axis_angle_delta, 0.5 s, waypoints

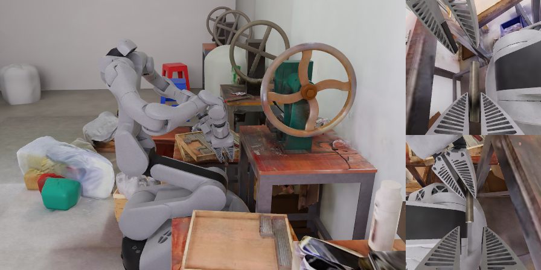R 466 -36 161, 13 43 -89, 99 0 14, 42. L 464 68 122, 53 -43 -73, -82 -1 -58, 20. Camera 527 -1768 915, -9 93 -34, 99 10 0

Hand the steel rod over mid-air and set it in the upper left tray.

right position: 3.0 2.1 5.1; rotation: 0.46 -0.20 -0.87 21.6; gripper: 4.4
left position: -2.7 13.7 -0.7; rotation: -0.23 0.62 0.75 18.4; gripper: 0.0
